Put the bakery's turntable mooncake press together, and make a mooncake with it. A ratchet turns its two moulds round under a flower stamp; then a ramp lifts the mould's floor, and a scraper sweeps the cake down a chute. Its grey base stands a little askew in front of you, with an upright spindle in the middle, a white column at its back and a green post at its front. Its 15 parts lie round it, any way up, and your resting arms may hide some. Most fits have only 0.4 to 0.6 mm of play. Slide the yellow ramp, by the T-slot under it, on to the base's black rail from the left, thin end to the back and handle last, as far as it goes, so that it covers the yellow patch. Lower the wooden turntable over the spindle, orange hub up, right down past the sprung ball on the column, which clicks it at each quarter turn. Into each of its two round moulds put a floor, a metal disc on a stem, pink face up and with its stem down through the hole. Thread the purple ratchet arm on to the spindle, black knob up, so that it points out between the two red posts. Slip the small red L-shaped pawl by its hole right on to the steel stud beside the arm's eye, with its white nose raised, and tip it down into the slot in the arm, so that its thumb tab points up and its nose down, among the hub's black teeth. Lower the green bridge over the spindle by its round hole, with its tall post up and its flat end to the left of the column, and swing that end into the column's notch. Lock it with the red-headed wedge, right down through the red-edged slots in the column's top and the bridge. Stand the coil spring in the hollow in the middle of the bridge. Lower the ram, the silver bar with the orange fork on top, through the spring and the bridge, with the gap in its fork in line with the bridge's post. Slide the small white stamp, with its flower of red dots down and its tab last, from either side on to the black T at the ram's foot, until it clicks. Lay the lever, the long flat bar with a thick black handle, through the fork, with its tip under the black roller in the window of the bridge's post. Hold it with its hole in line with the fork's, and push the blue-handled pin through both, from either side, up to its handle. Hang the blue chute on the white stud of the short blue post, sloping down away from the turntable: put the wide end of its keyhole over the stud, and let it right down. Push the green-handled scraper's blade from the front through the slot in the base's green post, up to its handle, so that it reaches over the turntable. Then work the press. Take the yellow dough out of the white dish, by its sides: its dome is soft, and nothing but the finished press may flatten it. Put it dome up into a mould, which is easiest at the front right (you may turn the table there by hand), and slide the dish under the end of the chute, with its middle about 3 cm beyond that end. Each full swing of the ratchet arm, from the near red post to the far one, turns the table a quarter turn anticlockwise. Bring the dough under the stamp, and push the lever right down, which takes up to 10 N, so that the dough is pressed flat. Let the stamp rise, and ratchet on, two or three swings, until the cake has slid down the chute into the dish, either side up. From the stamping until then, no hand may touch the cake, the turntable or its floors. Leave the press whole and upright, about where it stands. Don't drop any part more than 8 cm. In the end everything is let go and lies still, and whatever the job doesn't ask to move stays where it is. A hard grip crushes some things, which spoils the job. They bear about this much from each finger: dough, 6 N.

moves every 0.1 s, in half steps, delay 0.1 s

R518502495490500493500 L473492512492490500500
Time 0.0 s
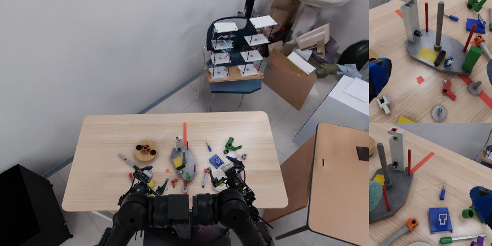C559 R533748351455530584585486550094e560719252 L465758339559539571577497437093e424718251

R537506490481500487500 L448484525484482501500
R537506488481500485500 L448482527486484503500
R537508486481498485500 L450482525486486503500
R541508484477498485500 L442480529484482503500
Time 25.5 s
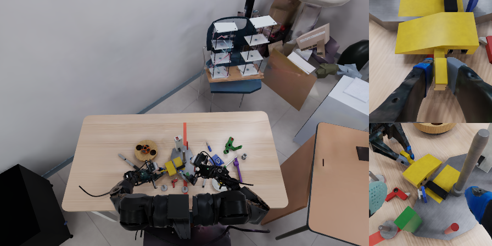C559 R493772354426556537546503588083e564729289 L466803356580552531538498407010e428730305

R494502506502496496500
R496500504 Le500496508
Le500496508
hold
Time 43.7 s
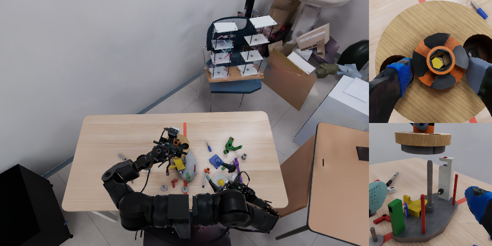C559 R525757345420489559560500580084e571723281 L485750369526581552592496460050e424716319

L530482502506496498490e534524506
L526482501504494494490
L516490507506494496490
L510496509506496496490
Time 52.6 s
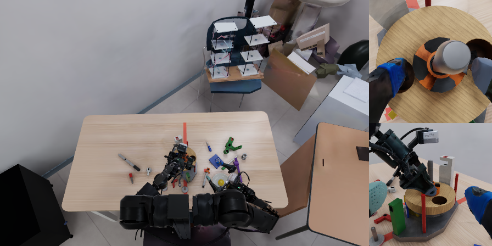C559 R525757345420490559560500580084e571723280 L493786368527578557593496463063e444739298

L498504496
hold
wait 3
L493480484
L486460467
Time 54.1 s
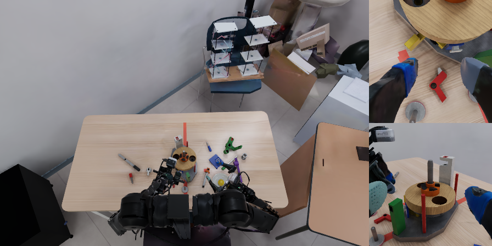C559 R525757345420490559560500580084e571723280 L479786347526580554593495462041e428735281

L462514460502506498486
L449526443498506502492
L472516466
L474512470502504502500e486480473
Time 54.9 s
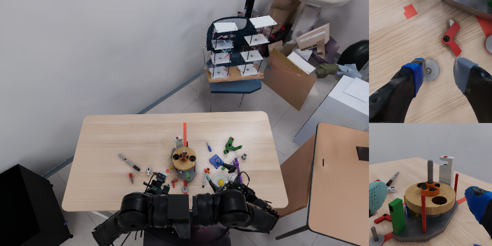C559 R525757345420490559560500580084e571723280 L467791333531579553589496455027e418725270

L483514485500504502500
L487516489
L486516493500504500500
L488514493
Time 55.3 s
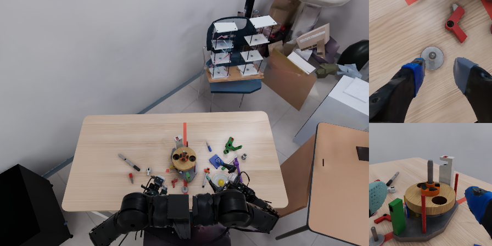C559 R525757345420490559560500580084e571723280 L464794330532579552588496452027e416723269

L488512493500504502500
L490512493
L490512493
L492508494
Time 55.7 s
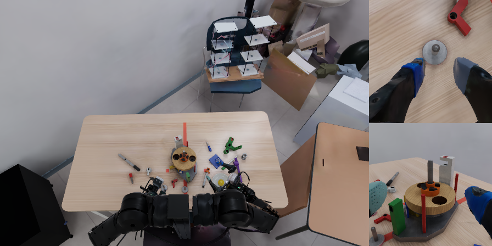C559 R525757345420490559560500580084e571723280 L462796329532579552587497451027e416723268

L496504496
hold
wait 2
L503510514502506500500
L507518524504510500500
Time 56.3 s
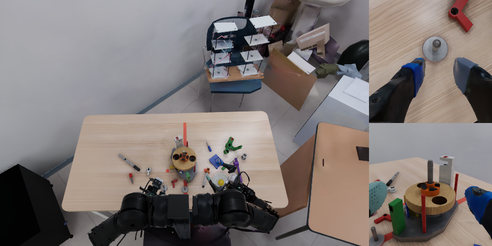C559 R525757345420490559560500580084e571723280 L462798328532580551587497450027e416723269

L508518529504508502500
L511516519
L511514513
L509514511
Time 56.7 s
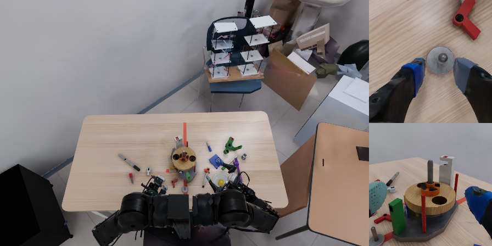C559 R525757345420490559560500580084e571723280 L463801332534579551584499446027e418726271

L508512508
L508510508
L510510509
L508508506
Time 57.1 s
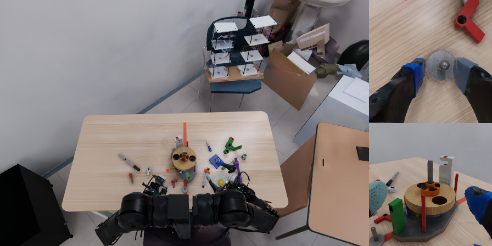C559 R525757345420490559560500580084e571723280 L464804334533580550584499446027e420728273

L506504504
L506504504
L506500504502502498473
L506500502502502498473
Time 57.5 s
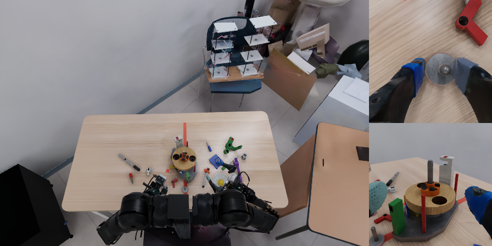C559 R525757345420490559560500580084e571723280 L464805335533580551584499446020e421729273

L504500500500500500488
L502500500500500500493
L504500500500500500493
L504500500500500500493
hold
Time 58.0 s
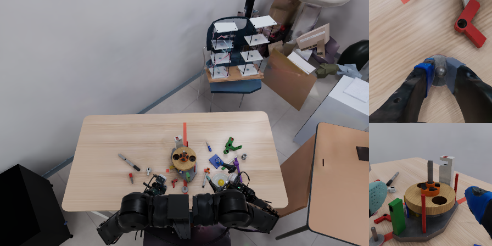C559 R525757345420490559560500580084e571723280 L465805335534579551584499446008e421729273

hold
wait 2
L502470500498500496493
L506440502496498494493
L502446508500498494493
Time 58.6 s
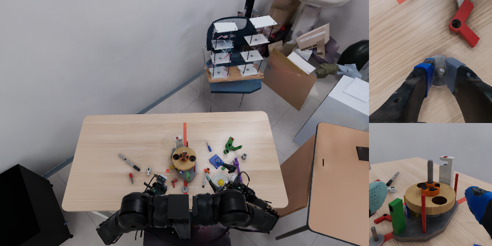C559 R525757345420490559560500580084e571723280 L466802334535580549584496446008e420728273

L511448517497494484493
L519444517490490473493
L527432526492490467493
L527432524490490467493
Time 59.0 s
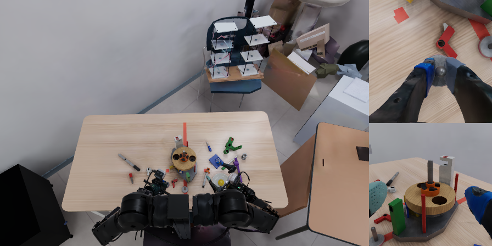C559 R525757345420490559560500580084e571723280 L470791335544577546585481451008e417726273

L525434523490490467493
L522432527490490467493
L522434527490490469493
L522434527492490469493
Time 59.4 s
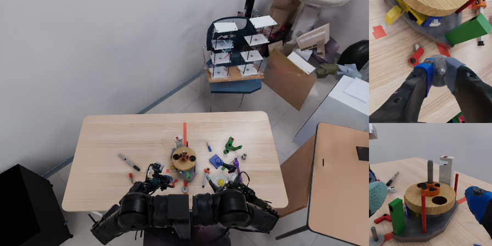C559 R525757345420490559560500580084e571723280 L477779338558570541581455461008e417726274

L525434525490490467493
L527434526490488467493
R476484503510488505493 L524434527490488467493
R454468507518478509493 L525434525490488467493e532526500
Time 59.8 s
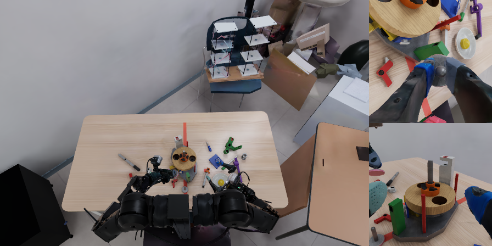C559 R524757345419489558559500581082e570723281 L484766341571559539570434472008e419728275

R443458517522474509488 L522434527490488467493e542532498
R445454519523474509491 L527432526488486465493
R445454519525474509488 L523434525488486467493
R443456519523474509492 L525434523490488467493
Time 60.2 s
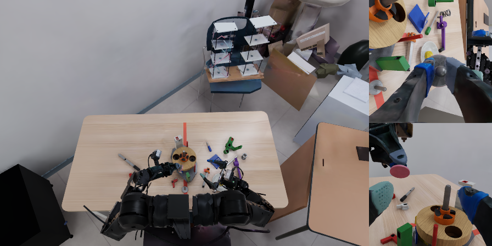C559 R513749345412477541544492590068e568726287 L491753345580545539554417485008e426733276

R443456521523474509488 L523436523490488467493e564534506
R445454519525476509491 L525436523488488467493e576536506
R465470516516486507495 L511456521493490480493
R485486509506494502500e497496524 L497482510500496494493
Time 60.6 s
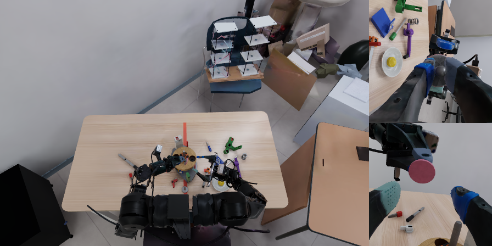C559 R503742347408467522529481594055e563728295 L497741348586531541535407497008e436738277

R498498504e505494512 L494496506
L496496504
R504498504 L496496504
R504500502 L496496504
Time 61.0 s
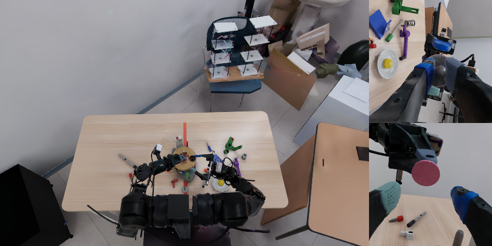C559 R501741347408466519527480594055e562728298 L497740349586530541534406497008e437739278

L496498504
hold
hold
hold
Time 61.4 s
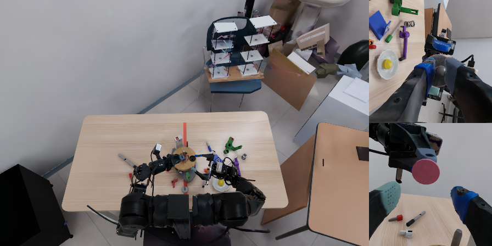C559 R502741348408466519527480594055e563728298 L496740349586530542534406497008e437739278

hold
R488492503498506496500
R478488507496510494500
R482488497498506498500
R484494495
R484496499
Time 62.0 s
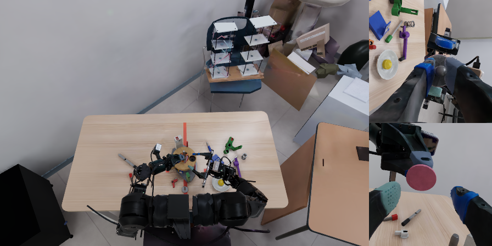C559 R499739349408469524531479593055e564728296 L496740349586530542534406497008e437739278

R484494501
R486496501
R484494501
R484492503e501496510
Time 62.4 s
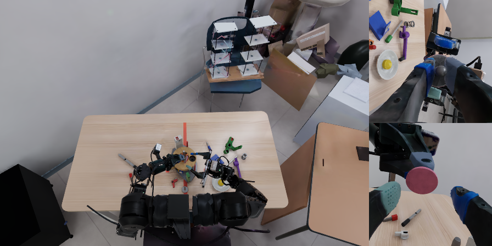C559 R496739350408470524531480593055e564728296 L496740349586530542534406497008e437739278

R486492501e503494510
R490496499
R494496502
R496498500500500500468
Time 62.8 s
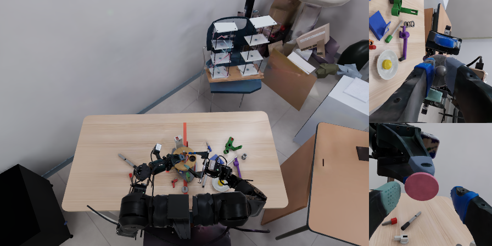C559 R494738350408469525531480593055e564728297 L496740349586530542534406497008e437739278

R496498500500500500468
R498500500500500500482
R500500500500500500489
R500500500500500500489
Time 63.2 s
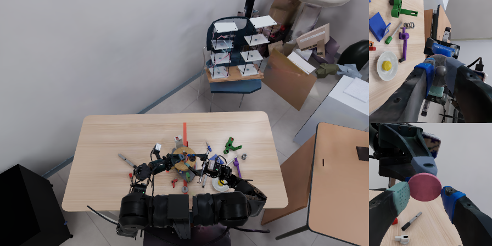C559 R494737350408470524531480593035e564728297 L496740349586529543534406497008e437739278

R500500500500500500489
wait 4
L502500498500500500514
L502500498500500500514
L500500500500500500510
hold
hold
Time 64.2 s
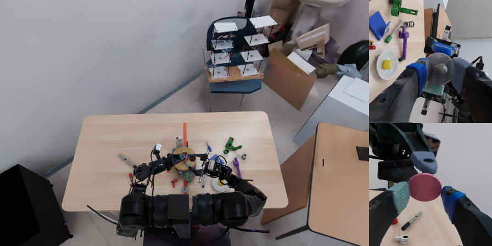C559 R494737350408470524531480593035e564727297 L496740349586529542534406497020e436738277

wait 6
R502504506493502486490 L475492487
R501510510488504469490 L449482473502500502500
R509508513486504465490 L443492477518500507507
R512510509486502465490 L453504485531500510507e517496457
R510510509486502465490 L463518490533502512510e530500464
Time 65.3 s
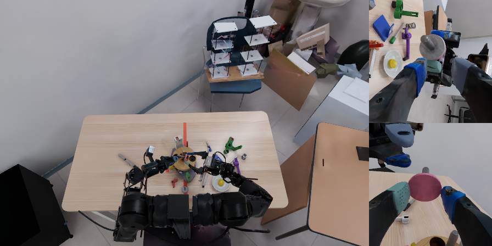C559 R493740353405491528530482594035e569724296 L488738345585528544536408488025e435737272

R509508511486502465490 L470518496535502510507
R509508511486502465490e529460514 L472522498533502512510
R509506515488502463490e525460519 L472522498533500512507
R509510515490500461490 L472522498533500510510e521500483
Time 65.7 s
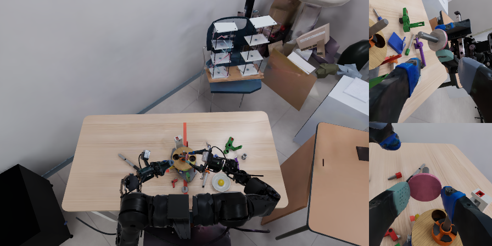C559 R495744355407520530527486595035e574718296 L482741345585522549543418463038e438736266

R507506516490502465490 L474522497533502510507e521502487
R505510514488502465490 L474522499533502512510
R503510514488500465490 L472522498533500512507
R503510516490500465490 L472522498533500510510
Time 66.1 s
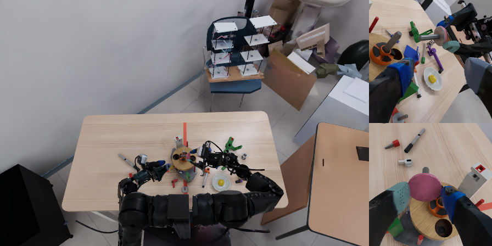C559 R496749358416547528526489596035e575714300 L477745345584515553548434442050e438735265

R501510516490500467490e494484540 L474526493531504512507
R497510516488500467490e489484543 L481534481531510516510
R501510520490500465490 L479536481531510514507
R499510522492502467490 L479530487529506512510
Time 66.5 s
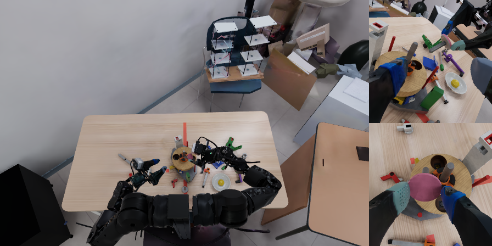C559 R498755359432571522524493597035e574712307 L471749346583507556553456427063e416723267

R497516518490502467490 L476526495531504514507
R497518516488502467490 L474522497531502512516e497502516
R495518518488500467490 L474522497531502512513
R495520518488500467490 L472524498533502512507
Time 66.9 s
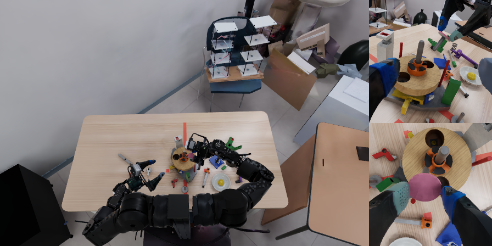C559 R500760362453587516525496597035e568712315 L467753345585501553553481417079e413721272

R495522518488502467490 L472522500535500510500
R495524518488502467490 L484516503518500507500e491494525
R495528516486500467490 L494508504e481484523
R495528516486500465490 L500504498
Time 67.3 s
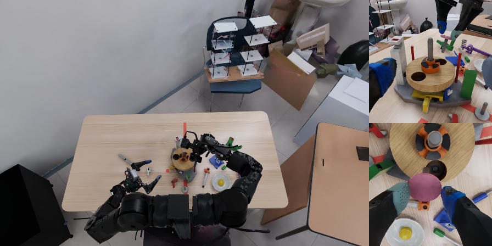C559 R502767365477597507526499597035e559712323 L462757346585497553553499415083e413722275

R495528516486502465490
R491528514488500471490
R491526510491500477490 Le489488513
R496522508493500480490 Le487486517
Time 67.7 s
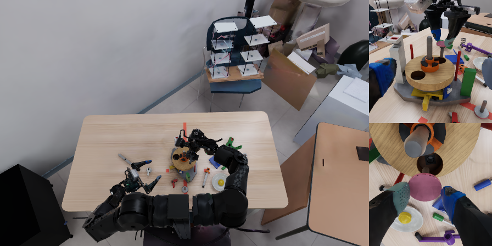C559 R503774368500600497528502596035e547712330 L462757346585497553552499415083e412720276

R496514506495498486490
R494512504
R496512502
R500514500
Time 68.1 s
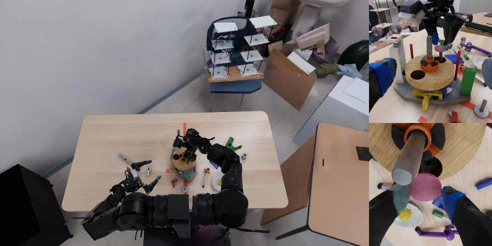C559 R503777368508600494529503596035e540712331 L462757345585498552552499415083e410719278

R500516498e492516492 Le489488515
R498518498e490518491 Le489486517
R494518492
R496512494
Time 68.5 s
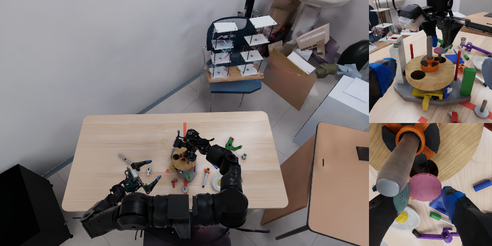C559 R504780369509600495528502596035e539714331 L462757345585498552552499415083e409718279

R496506496
hold
hold
hold
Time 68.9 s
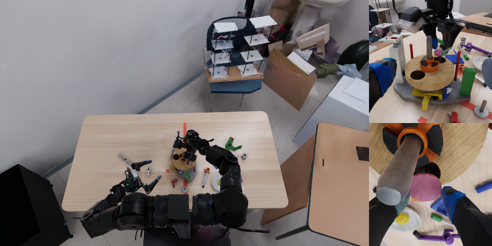C559 R503781369508600495528503596035e539714330 L462757345585497552552499415083e409717279

hold
hold
hold
hold
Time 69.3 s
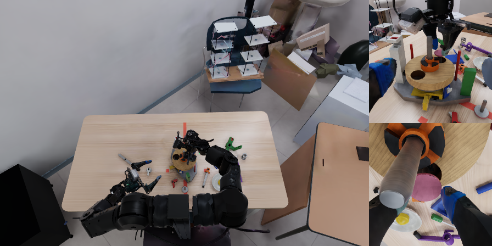C559 R503781368508600495528503596035e539715330 L462757345585498552552499415083e409717280

hold
R502498502506502502490
R502496502510504505490
R504498500506504504490
R508502500
R506502500
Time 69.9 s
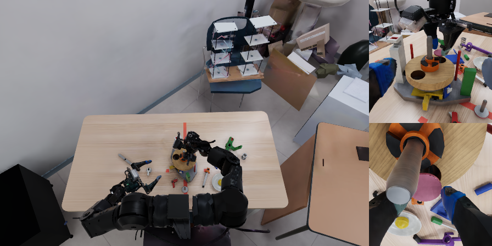C559 R503780369506600498529500596035e541715330 L462757345585498552552499415083e409717280

R506500500
R506500500
hold
hold
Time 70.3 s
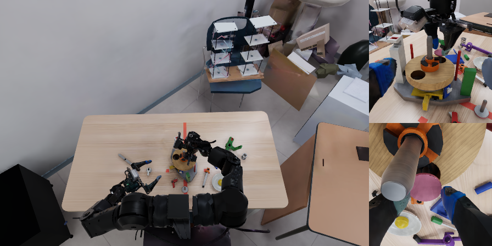C559 R503781369506600498530500596035e541715329 L462757345585498552552499415083e409717280

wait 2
R498506500
R498510500
R496512498500498502490
R494514498
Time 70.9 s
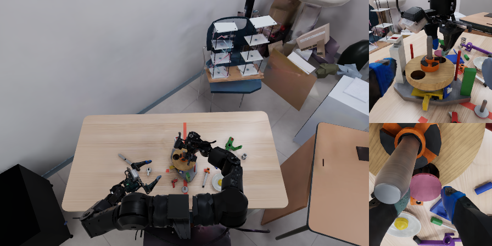C559 R503781369505600499530499595035e541715329 L462757345585498552552499415083e409717280

R496516498
R498510498
R498504498
hold
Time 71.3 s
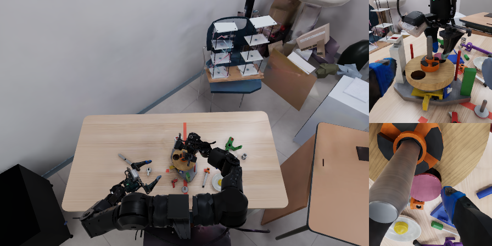C559 R503783369504600499530500595035e541716329 L462757345585498552552499415083e409717280

hold
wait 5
R498500500500500500516
R498500500500500500516
R498500500500500500511
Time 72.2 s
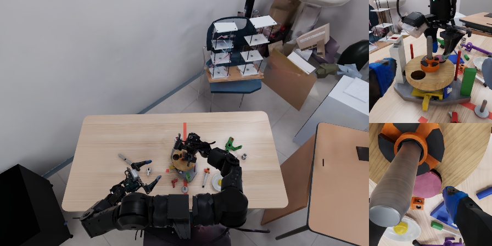C559 R503784369505600499529500596043e540716329 L462757345585497552552499415083e409717280

hold
hold
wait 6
R500472500
R500442498
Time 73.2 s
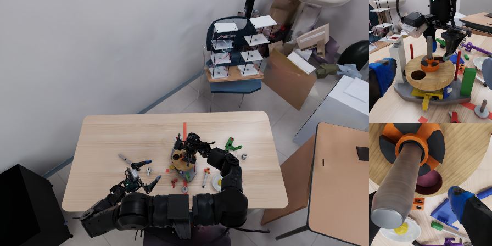C559 R503783368505600498529500596049e541716329 L462757345585497552552499415083e409717280

R498430472503502514500
R499434444506504526500
R508460426504504528492
R512484423503504524492
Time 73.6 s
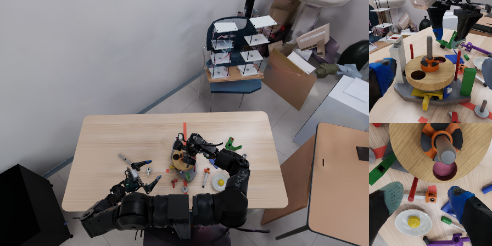C559 R500771361493600501530501596048e551715326 L462757345585497552552499415083e409717280

R510492428501504522495
R506498428502504526493
R504504426506506530494
R511510441503506520500
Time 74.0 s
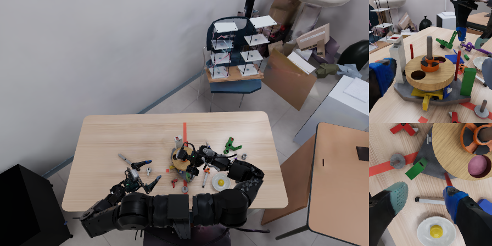C559 R499768347472596505531504595038e563717315 L462757345585497552552499415083e409717280

R512520439503506520491
R506526438510506531491
R508548430508504533495
R514566435506502528500
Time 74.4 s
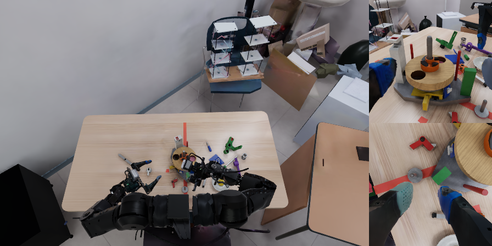C559 R497769338452586514533503594029e572717303 L462757345585497552552499415083e409717280

R515550455501502514500
R516556469499500510500
R503558488509498517500
R507566484505498514500
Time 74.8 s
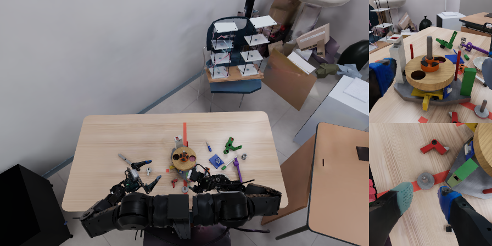C559 R497779332439577520533502594029e575716295 L462757345585497552552499415083e409717280

R501546482501498512500
R496534492502500506500e483524481
R490528497502498504500e481526485
R488526497502500506500
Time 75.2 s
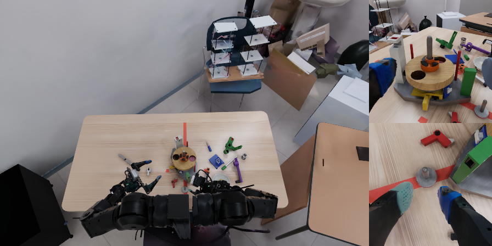C559 R498788331434572521531501595029e573720292 L462757345585497552552499415083e409717280

R492522498
R494518500502500504500
R494514502
R494516498500500504500
